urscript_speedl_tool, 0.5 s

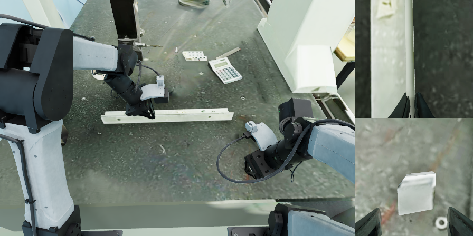R 227 538 276, -14 96 25, 90 2 43, 62. L -78 528 453, 47 88 2, 5 0 -100, 7. Camera 569, 1 77 64, 100 -1 0

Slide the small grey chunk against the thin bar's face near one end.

speedl(in_tool([-0.002, -0.002, 0.017, 0.00, -0.02, 0.01]), a=5) # right
rq_move(145) # right
speedl(in_tool([0.000, 0.000, 0.000, 0.00, 0.00, 0.00]), a=5) # left
rq_move(255) # left
